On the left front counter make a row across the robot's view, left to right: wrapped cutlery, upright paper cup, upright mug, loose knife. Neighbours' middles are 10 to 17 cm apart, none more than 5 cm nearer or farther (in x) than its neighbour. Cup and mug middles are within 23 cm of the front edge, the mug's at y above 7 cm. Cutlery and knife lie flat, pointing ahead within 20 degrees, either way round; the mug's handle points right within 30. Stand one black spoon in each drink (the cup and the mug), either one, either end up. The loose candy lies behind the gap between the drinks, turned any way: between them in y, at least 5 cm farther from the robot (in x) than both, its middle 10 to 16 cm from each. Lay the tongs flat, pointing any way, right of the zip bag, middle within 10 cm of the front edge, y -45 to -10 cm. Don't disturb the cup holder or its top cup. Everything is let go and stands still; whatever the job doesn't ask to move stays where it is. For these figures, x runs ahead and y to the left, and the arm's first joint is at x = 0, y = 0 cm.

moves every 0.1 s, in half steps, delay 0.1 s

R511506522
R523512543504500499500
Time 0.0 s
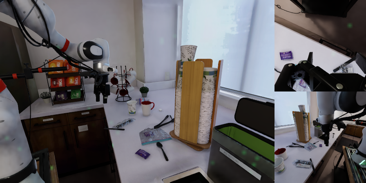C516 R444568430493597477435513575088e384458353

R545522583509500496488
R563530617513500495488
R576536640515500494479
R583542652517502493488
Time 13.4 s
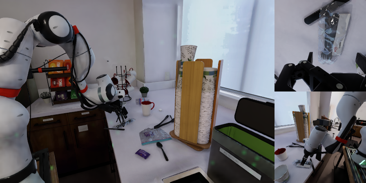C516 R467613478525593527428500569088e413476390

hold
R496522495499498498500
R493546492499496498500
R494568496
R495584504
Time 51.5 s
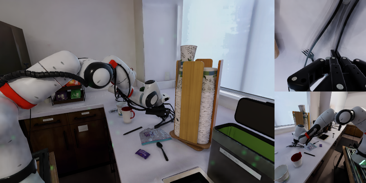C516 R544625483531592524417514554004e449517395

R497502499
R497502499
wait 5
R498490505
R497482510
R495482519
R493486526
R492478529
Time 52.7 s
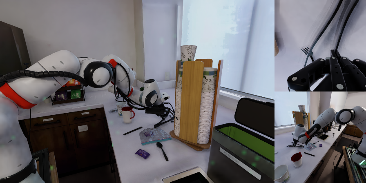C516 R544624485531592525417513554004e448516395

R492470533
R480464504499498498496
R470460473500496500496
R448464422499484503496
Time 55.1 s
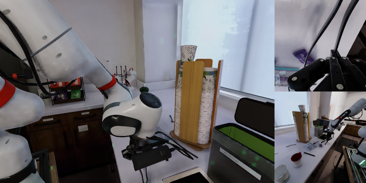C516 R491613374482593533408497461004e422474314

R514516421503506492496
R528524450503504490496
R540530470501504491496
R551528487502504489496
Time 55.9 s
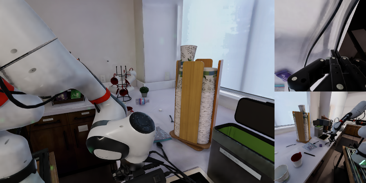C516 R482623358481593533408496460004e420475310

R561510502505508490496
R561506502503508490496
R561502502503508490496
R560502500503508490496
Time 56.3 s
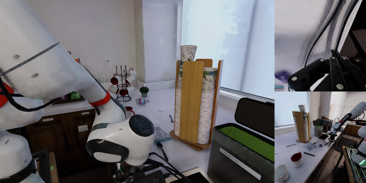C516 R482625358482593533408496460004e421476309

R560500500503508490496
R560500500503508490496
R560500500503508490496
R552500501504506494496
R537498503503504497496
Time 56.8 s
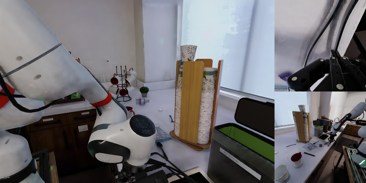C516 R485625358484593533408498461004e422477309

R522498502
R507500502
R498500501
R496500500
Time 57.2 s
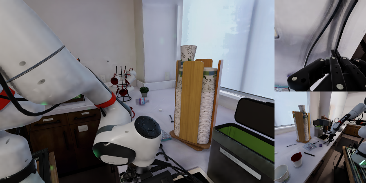C516 R491625358487593536407501463004e424479307

R495498498
R495498498
R495498498
R495498498
R495498498
R495498498
R495498498
R495498498
R495498498
R495498498
R497498497
R497498497
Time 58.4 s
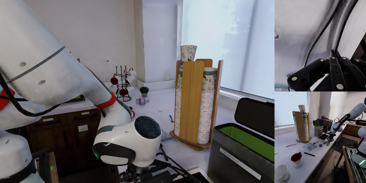C516 R490625359486593535407500463004e424479307

hold
hold
hold
hold
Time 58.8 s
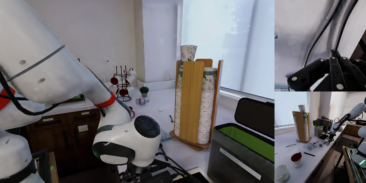C516 R490625358486593535407500463004e424479308

hold
hold
R501500502500502500518
R501498502500502500518
R501498502500500500517
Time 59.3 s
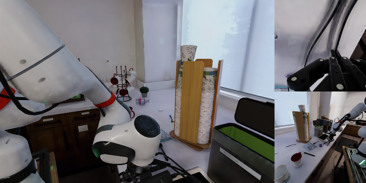C516 R490625358486593535407500463011e424479308

R500496500502500499506
R500470500
R499442498
R502412506497494499506
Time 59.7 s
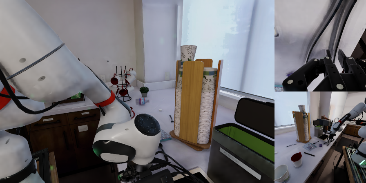C516 R490623359486593535407500463023e423477308

R502394512494486496506
R509410546491474493521
R517432577487464490516
R529470613484452487528
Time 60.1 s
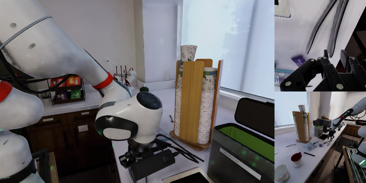C516 R491609364485594531410500456037e417472314

R544494640483444485518
R553514636483446485515
R557526624486454486508
R554532595491466488500
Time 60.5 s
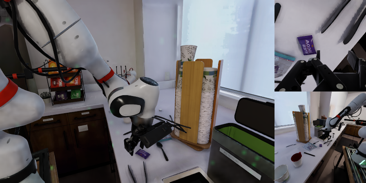C516 R493608384485597517426500433060e424470325

R549536577495476493500
R540544553501486497500
R532550537504492500500
R525544520507496502500
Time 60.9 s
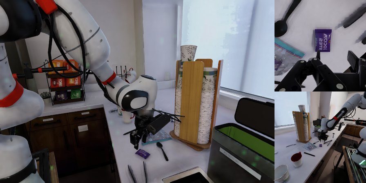C516 R497612395488599508436499423060e431473333

R522534513508500503500
R521524511507502502500
R520518512507502502500
R518514512506502500500
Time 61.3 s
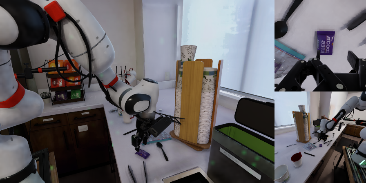C516 R498615396487599509437498423060e435476332

R516514513
R513514510
R509510507
R504506505
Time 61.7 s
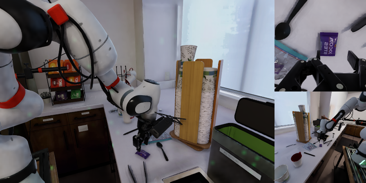C516 R500616397487599510436500423060e437477331

R503502503
hold
hold
hold
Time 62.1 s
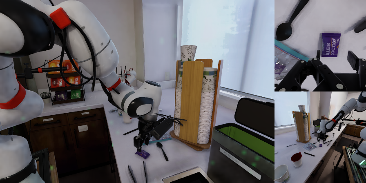C516 R500617398487598512436501423060e438479331

R499498496
R499498496
R499498496
R499498496
R499498496
R499498496
R499498496
R499498496
R499498496
R499498496
R497498497
R497500497
R496500500
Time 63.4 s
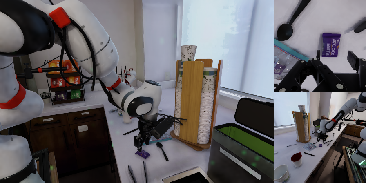C516 R501616397487599511436501423060e438478331

R496500500
R496500500
R499502503501496502500
R501504504501492502500
R502508506500490500500
R502514506501488502500
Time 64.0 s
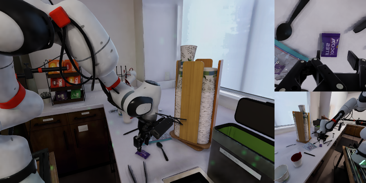C516 R500616397487599511437500423060e438478331

R502524506501490502500
R502534506501492502500
R503542507503494503500
R505548513505496502500
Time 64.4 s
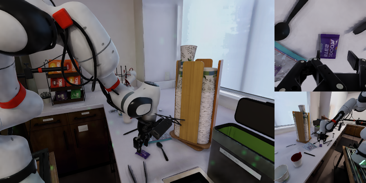C516 R500619397487599508439499421060e439479332

R506546515505498502500
R507542517506498504500
R508534516506500504500
R511526517505500502500
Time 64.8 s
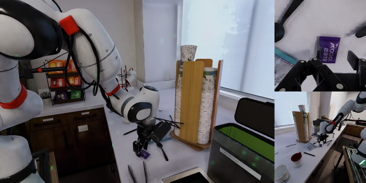C516 R499623396487599508440499420060e441481333

R513520516
R510516515
R510514515
R510514515
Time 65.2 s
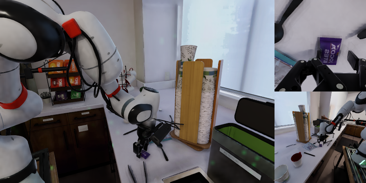C516 R499625397487599508441499420060e442482332

R510512513505500502460
R505510509505500502460
R504506505503500501460
R501502502500500500460
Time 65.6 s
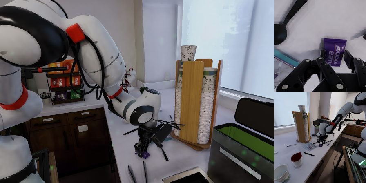C516 R500626398486599510440500420042e444484332

R497500499500500500463
R495500498500500500463
R495500498500500500463
R495500498
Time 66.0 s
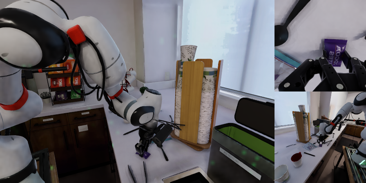C516 R501626399486598511440500420038e444484331

R497500497
R497500497
R497500497
R495500498
R497500497
R497500499
R497500499
R497500499
R497500497
R497476499
R497452499
R498434529500510500490
R500420556498520501490
R501422603496534501490
R502428639494544502490
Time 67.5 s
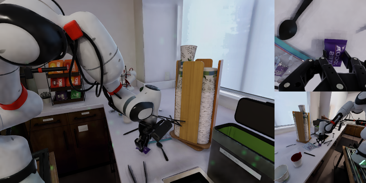C516 R501622402487598513437503422038e443483331

R509440666494554502490
R515446683494560502490
R522454684496566501490
R528458682498570501490
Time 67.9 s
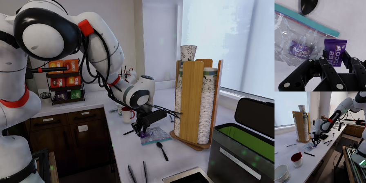C516 R500614428490598515418501443038e443481345

R531462683500574500490
R530466686501576502490
R529472690501578504490
R528476693501578504490
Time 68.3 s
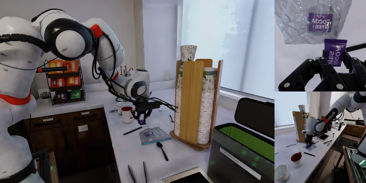C516 R501609454498599516403502476038e444484361

R522486695502578506490
R515494694500576506490
R501510691500572506490
R489524687498570507490
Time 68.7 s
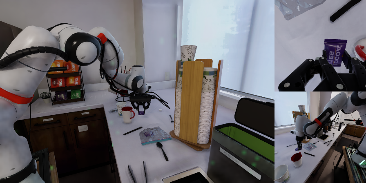C516 R502606482505598518401502515038e442490379

R475544668498562505490
R467558652498556505490
R472564620497546503490
R481566595494538502490
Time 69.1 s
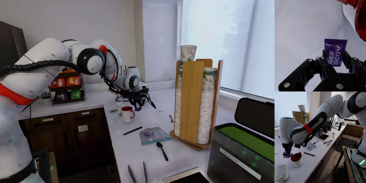C516 R495611507508598517410500544038e439502396

R498562561494528502490
R508558538496520500490
R515552518496512500490
R516544509496508500490
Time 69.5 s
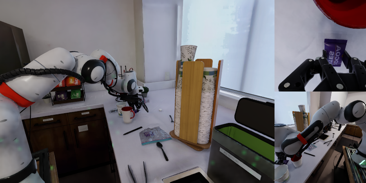C516 R491620516509598516416499555038e436512405

R513532506496506500490
R511524506
R507518508
R505516507
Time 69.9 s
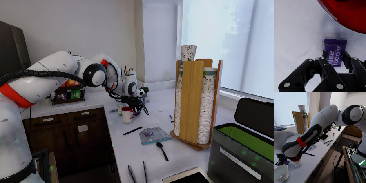C516 R493625516510598515417499556038e437516407

R505512507
R506508504
R506506504
R506504504
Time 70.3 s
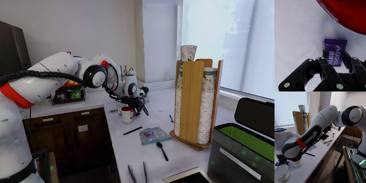C516 R492626516510598515417499556038e437518407

R506504504
R503506503
R502506499
hold
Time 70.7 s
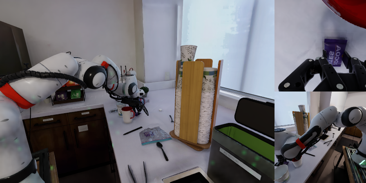C516 R493626517510598515418500557038e437519408

hold
hold
hold
hold
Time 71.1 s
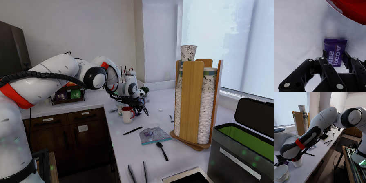C516 R493627517510599514418501557038e436520408

hold
hold
R497498499501500502519
R497498499501500502519
R497496499501500502519
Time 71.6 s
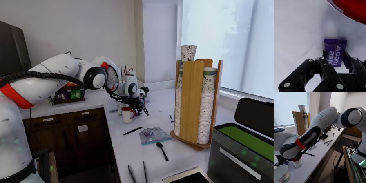C516 R493626517510599514418501557042e436520408

R497496499501500502511
R497468499
R497440499
R496400474501508502495
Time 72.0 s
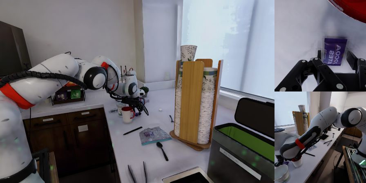C516 R494626517511598514418501557057e436519408

R495368448501516502495
R489354406500526504489
R480352366498534505492
R469374327497538508487
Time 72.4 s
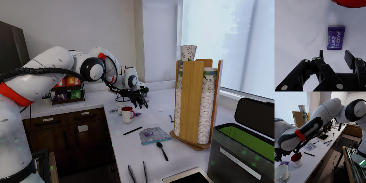C516 R497611516514598515422502562049e435510405

R460396303497538508493
R449440286498534507492
R441476278500530504500
R436524287501520504500
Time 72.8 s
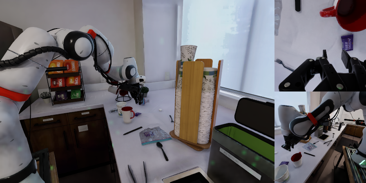C516 R497594492514598510436501577035e430487390

R433560296503512501500
R437582332503506501500
R441590364
R451578403
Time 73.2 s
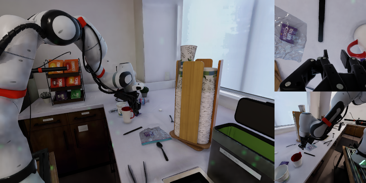C516 R492601468514599508441502581033e425476380

R462566429
R474550454
R483542472
R489526487
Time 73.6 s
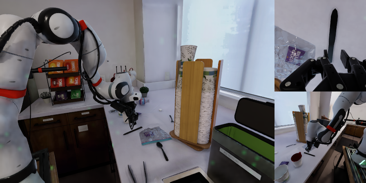C516 R487614455513599508442502581033e425475379

R490514497
R490506502
R491500504
R491500504
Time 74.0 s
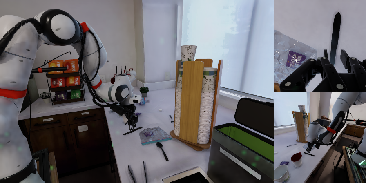C516 R487617453513599508442501582033e426476379

R492500501
R495500498
R497498497
R499496496
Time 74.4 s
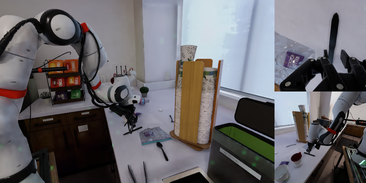C516 R486618454514599510442500581033e426476379

R499496498
R499494498
R499494498
R499494498
R499496498
hold
